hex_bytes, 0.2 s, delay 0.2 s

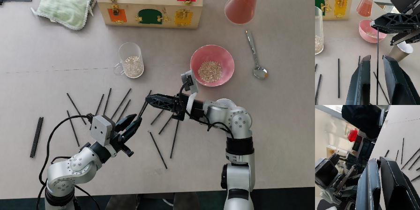R -24 668 174, -96 9 26, 18 92 34, 3. L -61 683 127, 67 25 70, 74 -34 -58, 15. Camera 860, -1 97 23, 100 1 0

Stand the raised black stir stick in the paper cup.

88B83E6D7768857700FFF78D6E074D9597BB7ADCC8
